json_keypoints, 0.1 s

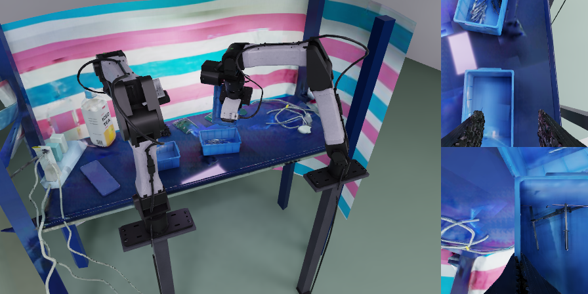R 290 -68 152, 36 -30 -88, 61 79 -2, 2. L 233 235 194, -3 -56 -83, -100 5 0, 43. Camera -679 386 842, 72 -29 -63, -37 -93 1
{"right": {"points": [246.5, -32.2, 258.1, 282.8, -76.6, 152.1, 296.3, -59.2, 151.7]}, "left": {"points": [236.0, 302.1, 293.1, 201.3, 237.0, 193.4, 264.1, 233.7, 193.6]}}

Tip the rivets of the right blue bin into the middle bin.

{"right": {"points": [245.0, -28.3, 255.7, 289.0, -74.7, 153.7, 301.0, -58.7, 153.5]}, "left": {"points": [236.0, 302.1, 293.1, 200.7, 237.0, 193.4, 264.7, 233.6, 193.6]}}
